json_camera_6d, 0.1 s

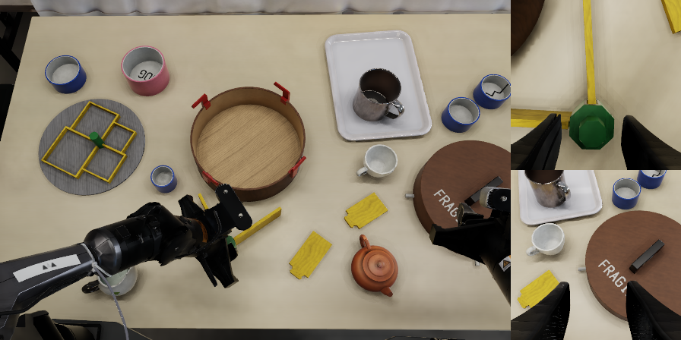R 315 62 630, 12 -39 91, 99 11 -8, 41. L -55 126 793, 31 19 93, 50 80 -33, 45. Camera 849, -1 -37 -93
{"right": {"position": [0.315, 0.062, 0.630], "rotation": [0.068, -0.915, -0.397, 0.991, 0.108, -0.080], "gripper": 0.041}, "left": {"position": [-0.055, 0.126, 0.793], "rotation": [0.808, -0.568, -0.153, 0.499, 0.800, -0.332], "gripper": 0.045}}

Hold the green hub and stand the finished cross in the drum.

{"right": {"position": [0.315, 0.062, 0.630], "rotation": [0.069, -0.915, -0.397, 0.991, 0.109, -0.079], "gripper": 0.041}, "left": {"position": [-0.055, 0.130, 0.800], "rotation": [0.810, -0.568, -0.148, 0.500, 0.800, -0.332], "gripper": 0.044}}
